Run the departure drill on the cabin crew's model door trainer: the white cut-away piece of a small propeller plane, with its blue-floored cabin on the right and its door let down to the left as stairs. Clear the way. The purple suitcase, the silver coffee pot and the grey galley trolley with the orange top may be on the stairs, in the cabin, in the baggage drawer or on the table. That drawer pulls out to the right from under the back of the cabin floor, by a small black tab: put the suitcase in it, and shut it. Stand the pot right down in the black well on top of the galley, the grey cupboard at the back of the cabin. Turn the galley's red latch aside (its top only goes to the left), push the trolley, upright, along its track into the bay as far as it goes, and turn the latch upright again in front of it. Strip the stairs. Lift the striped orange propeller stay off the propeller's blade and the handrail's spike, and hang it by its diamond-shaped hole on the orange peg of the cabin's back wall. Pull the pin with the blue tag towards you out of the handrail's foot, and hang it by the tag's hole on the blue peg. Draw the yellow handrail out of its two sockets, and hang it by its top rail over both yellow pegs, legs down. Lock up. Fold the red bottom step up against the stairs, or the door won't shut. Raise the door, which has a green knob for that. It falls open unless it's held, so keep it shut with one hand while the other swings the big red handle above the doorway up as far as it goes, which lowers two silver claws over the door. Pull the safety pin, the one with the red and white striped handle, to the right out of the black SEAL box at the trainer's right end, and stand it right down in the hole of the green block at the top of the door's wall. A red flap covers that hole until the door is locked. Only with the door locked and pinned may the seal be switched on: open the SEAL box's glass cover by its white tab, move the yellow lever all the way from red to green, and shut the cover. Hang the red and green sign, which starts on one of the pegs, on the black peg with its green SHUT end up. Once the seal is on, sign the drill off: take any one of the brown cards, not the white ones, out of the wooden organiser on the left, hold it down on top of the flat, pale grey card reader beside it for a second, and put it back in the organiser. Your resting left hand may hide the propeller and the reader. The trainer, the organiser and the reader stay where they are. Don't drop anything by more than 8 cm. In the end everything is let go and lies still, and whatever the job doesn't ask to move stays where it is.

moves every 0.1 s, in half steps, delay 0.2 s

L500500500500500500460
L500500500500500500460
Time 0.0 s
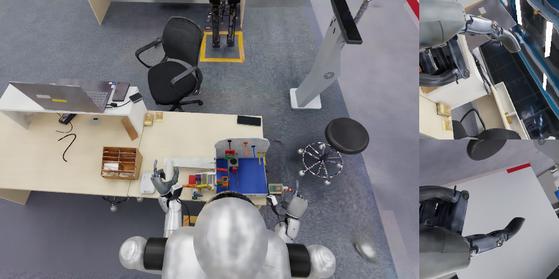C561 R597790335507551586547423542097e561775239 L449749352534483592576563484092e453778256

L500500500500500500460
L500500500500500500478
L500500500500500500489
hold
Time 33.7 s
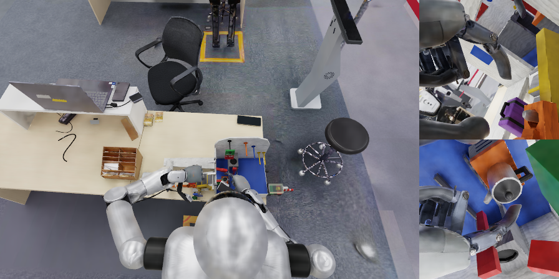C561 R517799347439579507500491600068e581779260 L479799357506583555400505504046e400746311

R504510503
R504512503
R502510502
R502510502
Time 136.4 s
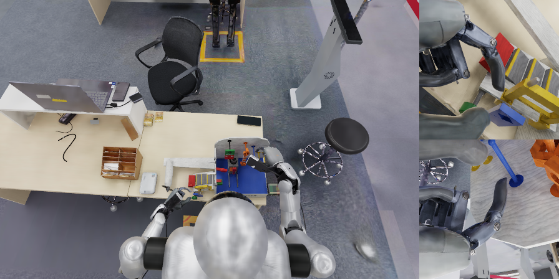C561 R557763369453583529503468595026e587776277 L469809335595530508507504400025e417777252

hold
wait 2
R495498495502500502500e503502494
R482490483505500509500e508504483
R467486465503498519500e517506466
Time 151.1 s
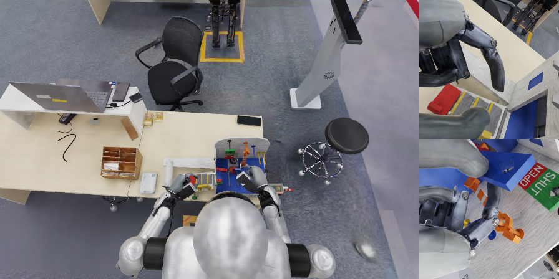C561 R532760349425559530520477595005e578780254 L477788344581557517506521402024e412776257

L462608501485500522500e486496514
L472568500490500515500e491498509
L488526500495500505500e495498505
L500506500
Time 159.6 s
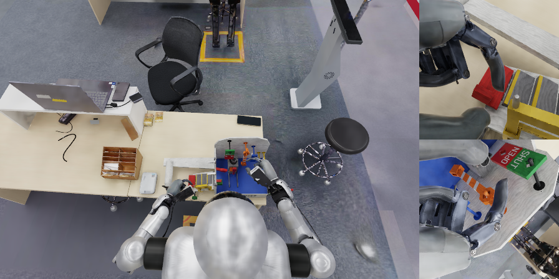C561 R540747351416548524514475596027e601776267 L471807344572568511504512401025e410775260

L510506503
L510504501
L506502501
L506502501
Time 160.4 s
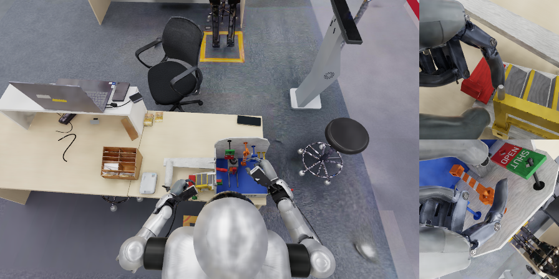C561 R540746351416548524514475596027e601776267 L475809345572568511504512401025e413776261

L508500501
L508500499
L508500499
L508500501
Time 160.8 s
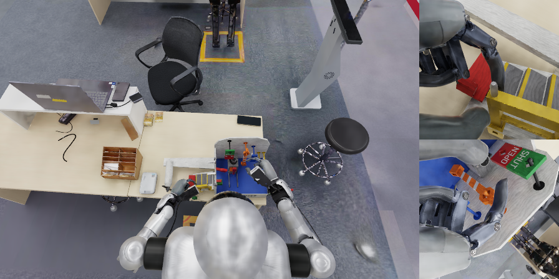C561 R540746351416548524514475596027e601776267 L476809345572568511504512401025e414777261

L504500503500500500488
L502500502500500500488
L502500502500500502479
L501500504500500502486
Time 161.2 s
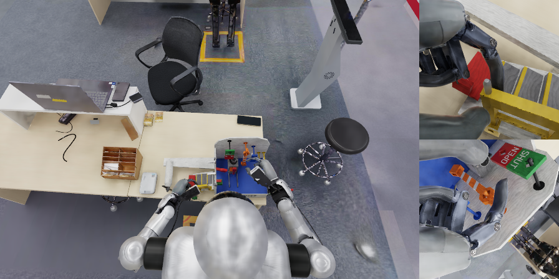C561 R540746351416548524514475596027e601776267 L477808345572568511504512401013e415777262

L502500502500500500494
L500500500500500500494
L500500500500500500494
hold
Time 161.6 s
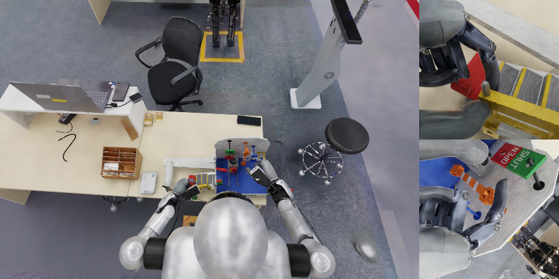C561 R540746351416548524514475596027e601776267 L477808346572568511504512401009e414777262

L496492499
L492482501
L490474501
L490474501
L490474501
L488474500
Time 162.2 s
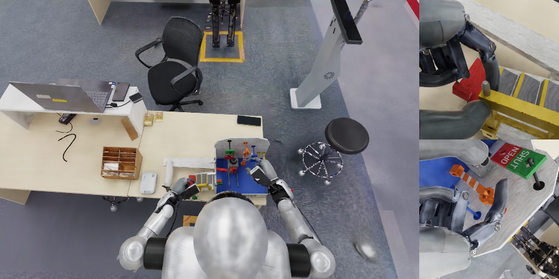C561 R540746351416548524514475596027e601776267 L476803346572568511504512401009e412776261

L490466484499506506494
L492456469497514510494
L493440453496522514494
L492432442496526518494
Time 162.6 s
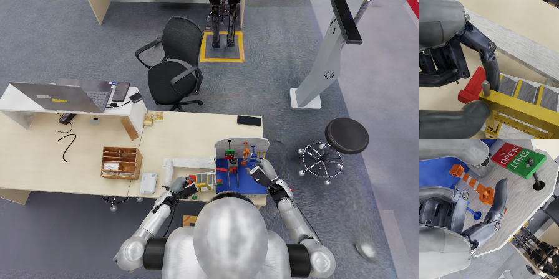C561 R540746351416548524514475596027e601776267 L475795342570571505497510401009e406774261

L495458463498516512494
L495488489499504504494
hold
hold
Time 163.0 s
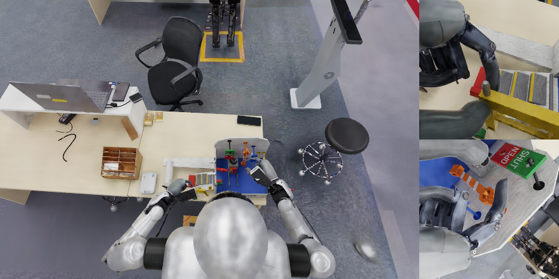C561 R540746351416548524514475596027e601776267 L474788336565576498487508401009e401771261

hold
L546456490508506487494e520510505
L634352466524516455494e568532518
L681256435538524429494e607544529
L610332453525516453494e574528522
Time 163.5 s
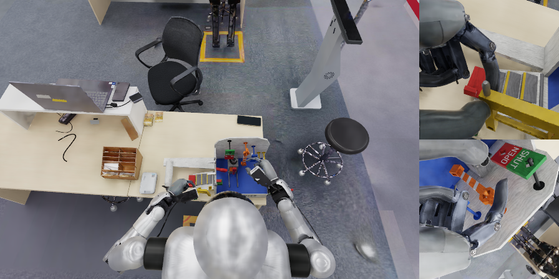C561 R540746351416548524514475596027e601776267 L486776333574567499484517403009e405773262

L555390465516510470494e548514517
L525446483508506485494e525506508
L511472491503504492494
hold
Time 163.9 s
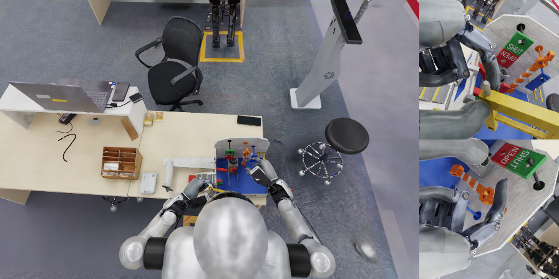C561 R540746351416548524514475596027e601776267 L502749324590545499482535408009e417777265

hold
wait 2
L507506521502494502495e517504508
L524520574498480512495e558510532
L545532627495468522495e603510559
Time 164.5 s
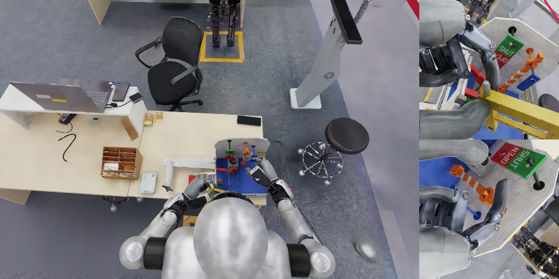C561 R540746351416548524514475596027e601776267 L504750328588547502484534407009e424778269

L558524646493466523495e629498575
L559510623489472521495e622486570
L544498577492482513495e584484546
L522492531497494504495e538490519
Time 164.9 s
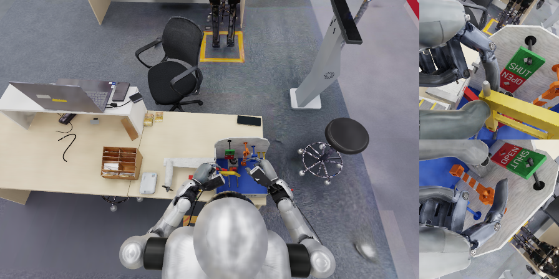C561 R540746351416548524514475596027e601776267 L514756353577561517499527404009e439778277

L505498507
hold
hold
hold
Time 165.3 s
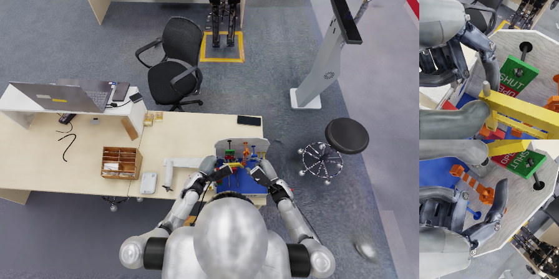C561 R539746351416548525514475596027e600776267 L515755356576562517501526403009e446777280

R488498500
R477496503
R471494502
R475494503
R486496502e464508495
R488498502500502502500e461510492
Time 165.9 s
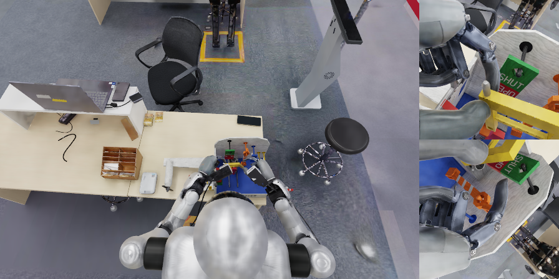C561 R535746351416548524513475596027e597777268 L515755356576562517501526403009e446777280

R482500501
R480502501
R484500502
R486500502e465506493
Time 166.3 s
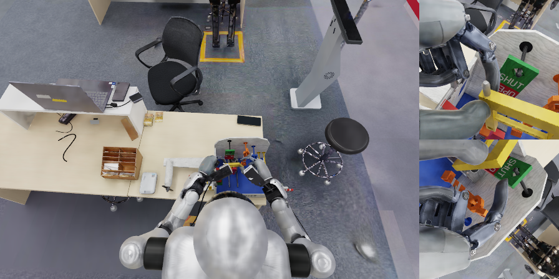C561 R532745351416548525514475596027e591778268 L515755356576562517501526403009e446777280

R488500502e459506490
R486500500
R492504501
R498510502
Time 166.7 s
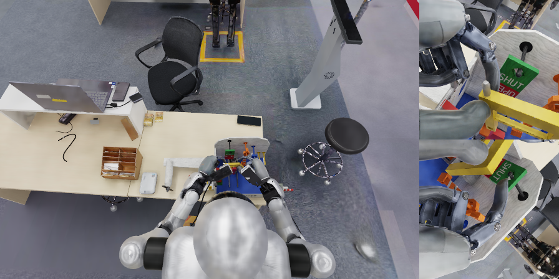C561 R530745352416548525514474596027e586778267 L515755356576562517501526403009e446777280

R500514502498502502500e476504485
R500514502e472504482
R496512499
R498512502
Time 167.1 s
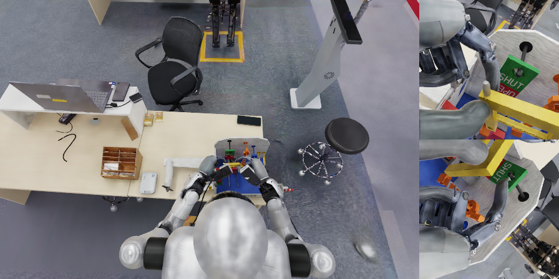C561 R530746352416547526515475596027e584779266 L515755356576562517501526403009e446777280

R500512502
R500512502
R500510502e487502492
R500506502498500500487e483500494
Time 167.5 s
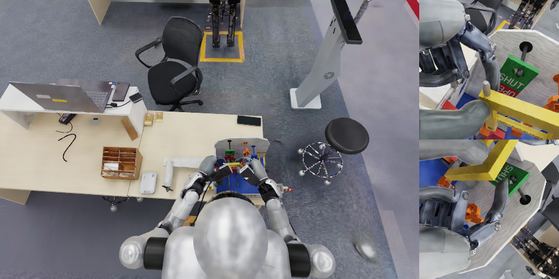C561 R529748353416547526515475596027e582779265 L515755356576562517501526403009e446777280

R498502502498500502487
R497502504500500500477
R497502504500500500484
R498502502500500500495
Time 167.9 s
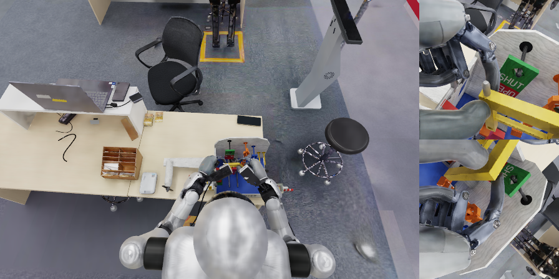C561 R529749353416547526515475596008e580779264 L515755356576562517500526403009e446777280

R500500502500500500495
R500502502500500500495
hold
L500500500500500500523
L500500500500500500523
L500500500500500500515
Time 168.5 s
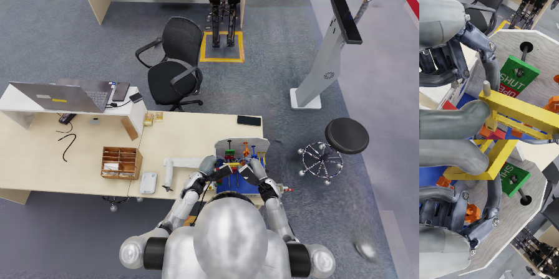C561 R529749353416547526515475596008e580779264 L515755356576562517501526403010e446777280

L500500500500500500505
hold
hold
hold
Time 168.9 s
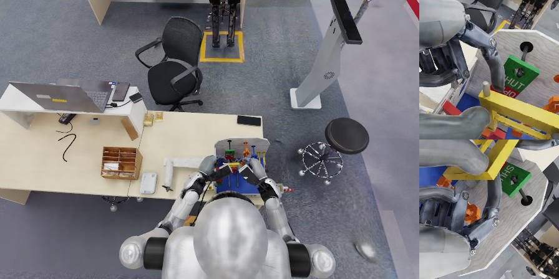C561 R529749354416547526515475596008e580779264 L515755356576562517501526403025e445777280

L488502498500500500505
L476502499500500500505
L470504500
L472504498502498500500
L474506498e495506481
L484504500e504504482
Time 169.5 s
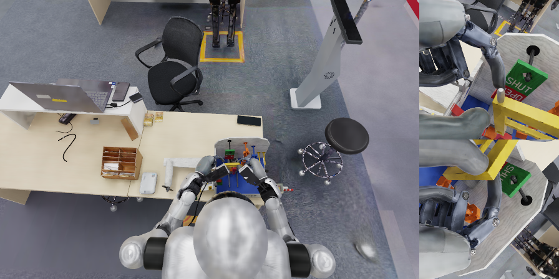C561 R529749354416547526515475596008e580779264 L511755355577562518501527404026e443777279

L486502498500498498521
L484498496505496497521
L482500496505496497512
L482502496503496496500
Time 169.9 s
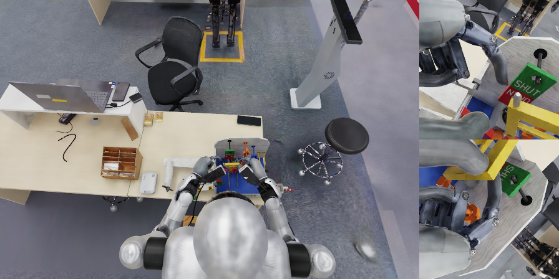C561 R529749354416547526515475596008e580779264 L507755355577560520502528404043e442778276

L484502496502496498500
L486502496504498499500
L486500496505498497521
L486502496505496497521e503502480
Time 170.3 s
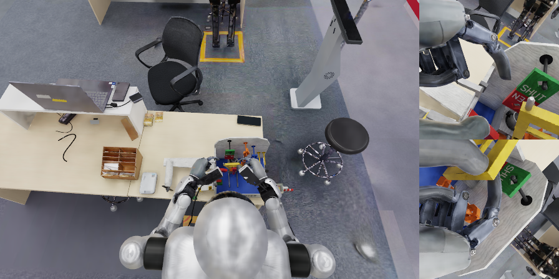C561 R529749354416547526515475596008e580779264 L505755353578558522504531405045e441779273

L488502496504496499512e505502480
L492500497502496498500
L492498497503496496500
L492498497
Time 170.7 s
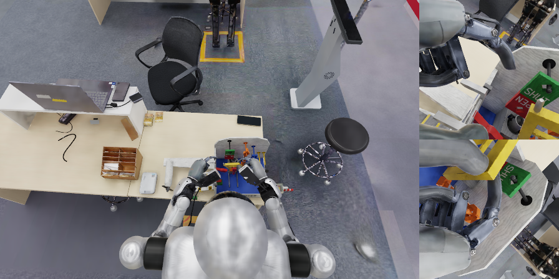C561 R529749354416547526515475596008e580779264 L503756353578556526507533406062e440779270

L492500497502498498500
L492500499504498499521
L492500497504496499521
L492500497504496499512
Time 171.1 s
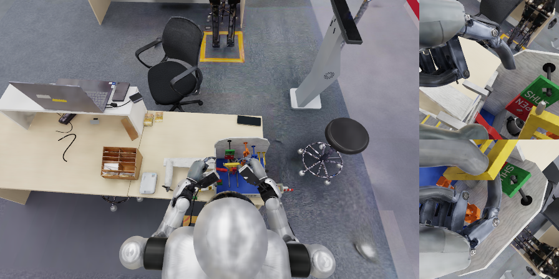C561 R529749354416547526515475596008e580779264 L502755352579554528509535407071e440779269

L493500495503498496500
L493500495502498498500
L491500495504496499500
L492500497
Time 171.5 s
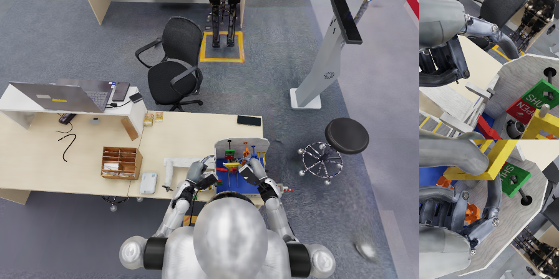C561 R529749354416547526515475596008e580779264 L500755351580552531512538408080e439780267

L496502497
hold
hold
hold
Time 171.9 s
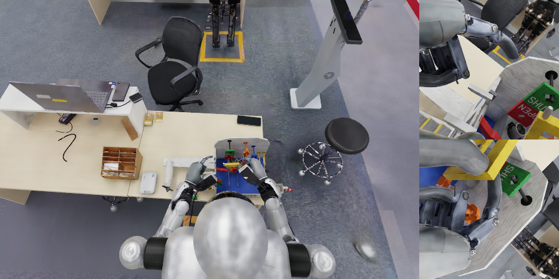C561 R529749354416547526515475596008e580779264 L500755351580551532513538408080e437780263

L486530496496498501500e486502484
L446602482485492506500e453500447
L396684453470488514500e412492405
L354728415462486523500e384472379
L336718386464486527500e380452380
L347672382470488526500e397442401
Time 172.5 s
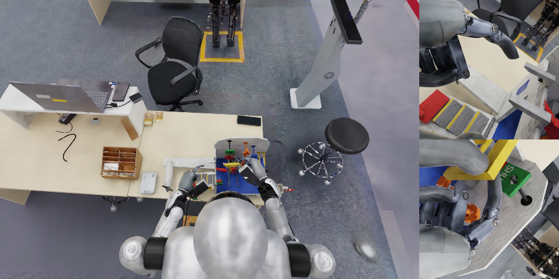C561 R529749354416547526515475596008e580779264 L482784342573561529517525405080e425777251

L395604413479494519500e432454438
L455540461491498509500e471478476
L489508492
hold
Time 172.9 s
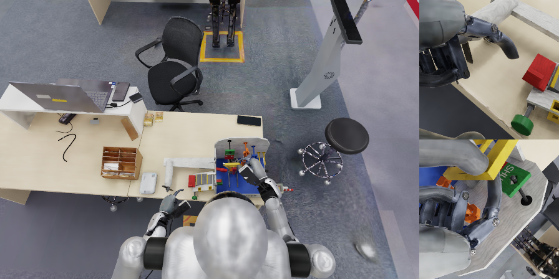C561 R529749354416547526515475596008e580779264 L460808325563574523520514403080e410770237

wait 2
L503522510492500499500e506508515
L515564534473500494500e519526549
L529588553459502490500e533538579
L530564549469502492500e530530571
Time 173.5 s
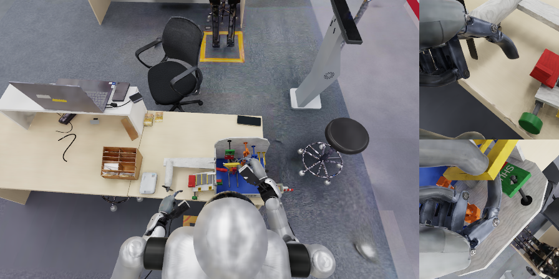C561 R529749354416547526515475596008e580779264 L462817329565575513520499402080e411772241

L516524527488500496500e515514536
L507504507
hold
hold
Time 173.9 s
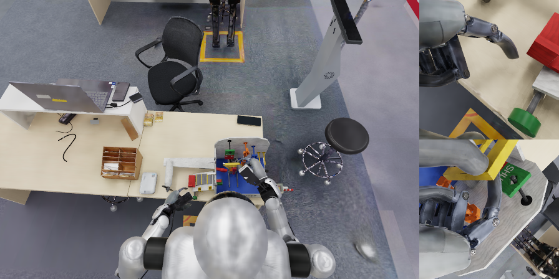C561 R529749354416547526515475596008e580779264 L464822333567574506519490402080e414775249

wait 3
R510516499495498503495e507502493
R535560497486496510495e524504471
R572608492478496515495e546504448
R600630482473498520495e558502433
R605616474477502521495e555496437
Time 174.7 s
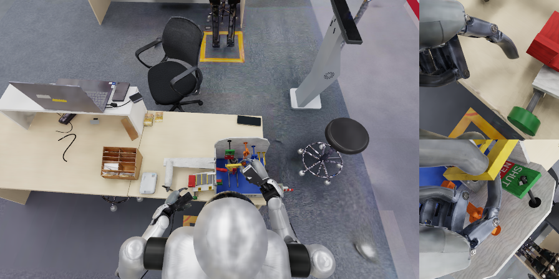C561 R536758353411541520514483597008e584779260 L464822333567574505519490402080e414775249

R576580476484504514495e539496455
R534538487492502503495e519498478
R507510495
hold
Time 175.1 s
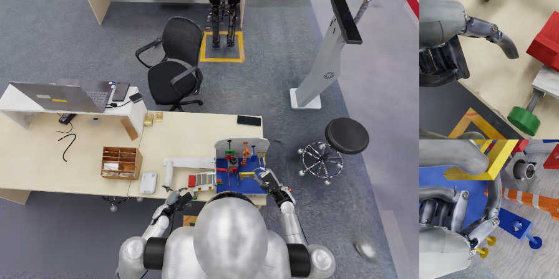C561 R551773350407534517517496598008e592779251 L465822333567574505519490402080e414775249

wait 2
R502506502500498500495e505500505
R501516508499494504495e512498514
R501528518499490508495e524496530
R508536527499486508495e534494545
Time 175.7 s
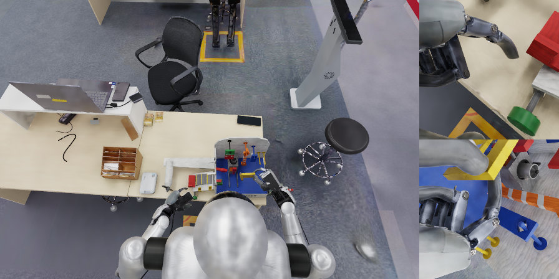C561 R551775350407532516515496599008e593779253 L465822333567574505519490402080e414775249

R525540538499488510495e541488554
R542542544499492510495e546484561
R562540549499496510495e548478561
R579532554501502508495e548474561
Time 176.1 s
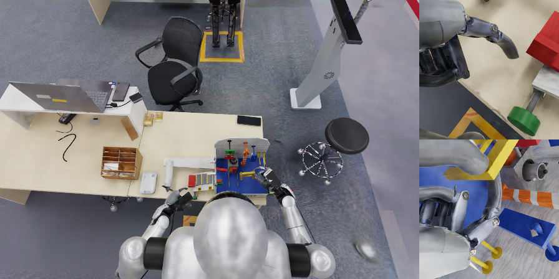C561 R556784357403522507507499600008e601776262 L465822333567574505519490402080e414775249

R590522551501506506495e545472555
R591514545501510504495e538474546
R576506535502510502495e529478534
R549502523502506500495e517486521
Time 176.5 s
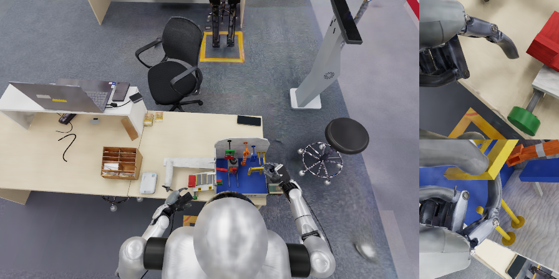C561 R572789366402517511511499599008e608772271 L465822333567574505519490402080e414775249

R523498511e509492511
R505498505
hold
hold
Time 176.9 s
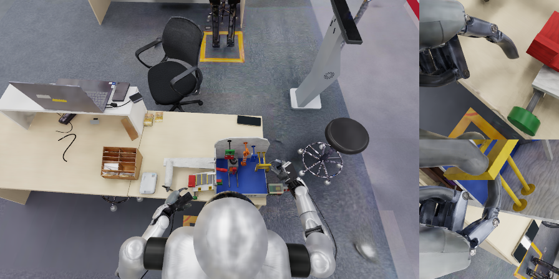C561 R576789368402517513513499599008e611770274 L465822333567574505519490402080e414775249

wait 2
R501498504498502498495
R503496506495502495495
R501494506493500495495
R503496506
